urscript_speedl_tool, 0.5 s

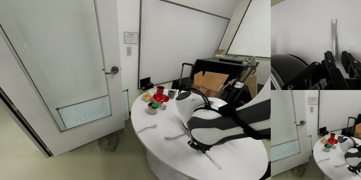R 380 499 273, 50 85 -19, -85 44 -28, 23. Camera 537, 1 47 88, 100 -1 0

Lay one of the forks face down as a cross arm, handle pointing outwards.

speedl(in_tool([-0.002, -0.008, 0.018, 0.00, 0.00, 0.00]), a=5)
rq_move(206)
